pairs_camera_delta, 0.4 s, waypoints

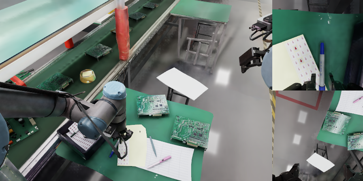R 367 -60 543, 7 31 95, -99 -8 10, 88. L -81 218 809, -3 71 70, -92 -29 26, 27. Camera 756, 0 -72 -70

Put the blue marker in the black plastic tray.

L: position x=-2 y=+14 z=+12 rotation rx=+0.2 ry=+0.0 rz=+0.2 grip=+1
